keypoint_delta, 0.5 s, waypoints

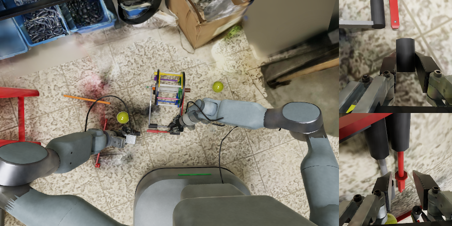R 88 1053 -42, -52 78 -33, -6 -43 -90, 29. L -90 1042 -64, 50 87 5, -14 13 -98, 22. Camera 1105, 9 100 5, 100 -9 0

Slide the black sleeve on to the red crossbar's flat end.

R501501500499498496500502504 L525500496508494532498500489
